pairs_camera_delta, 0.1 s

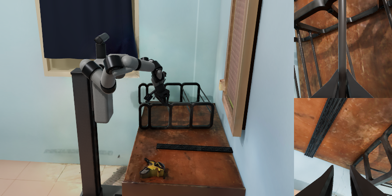R 110 35 1704, 32 86 40, -42 -24 87, 23. L 111 -92 2082, 25 95 -20, -89 31 32, 9. Camera 893, 0 -94 -34

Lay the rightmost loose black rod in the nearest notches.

R: position x=+1 y=+31 z=-11 rotation rx=+2.5 ry=+7.8 rz=+4.3 grip=+2 | L: position x=-21 y=-6 z=+26 rotation rx=-0.1 ry=-2.7 rz=-2.7 grip=-9
